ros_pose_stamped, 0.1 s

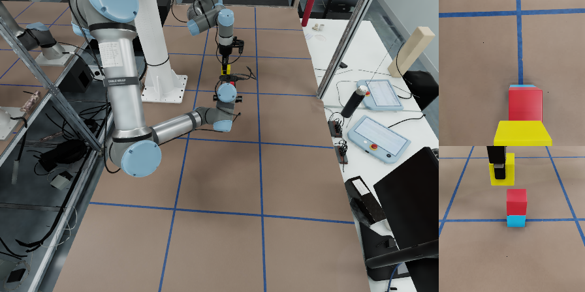R 412 -254 167, 1 65 -76, 100 -1 0, 87. L 384 2 169, 0 0 -100, -3 -100 0, 51. Camera 431 -1132 1012, -4 57 -82, 100 7 -1
right_pose: {position: {x: 0.4125, y: -0.2539, z: 0.1666}, orientation: {x: -0.667, y: -0.661, z: -0.245, w: 0.242}}
right_gripper: {position: 0.0873}
left_pose: {position: {x: 0.3838, y: 0.0020, z: 0.1693}, orientation: {x: -1.000, y: 0.013, z: 0.001, w: 0.000}}
left_gripper: {position: 0.0505}

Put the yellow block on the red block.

right_pose: {position: {x: 0.4126, y: -0.2540, z: 0.1666}, orientation: {x: -0.667, y: -0.661, z: -0.244, w: 0.242}}
right_gripper: {position: 0.0876}
left_pose: {position: {x: 0.3825, y: -0.0084, z: 0.1691}, orientation: {x: -1.000, y: 0.012, z: 0.001, w: 0.001}}
left_gripper: {position: 0.0102}
